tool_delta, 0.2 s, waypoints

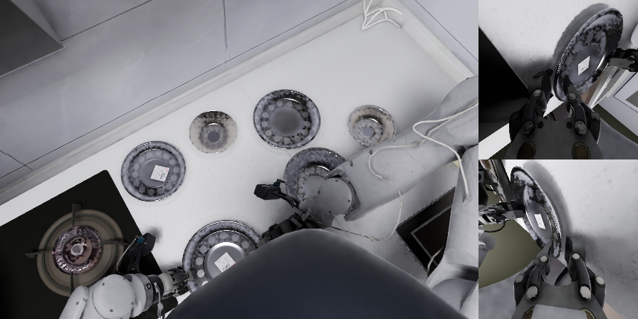R 59 919 147, -67 68 -31, 62 73 28, 21. L -120 922 75, 52 81 26, 74 -58 34, 18. Camera 938, 0 93 38, 100 0 0

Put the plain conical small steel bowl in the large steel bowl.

R502500499500501500501 L498501500500499500502
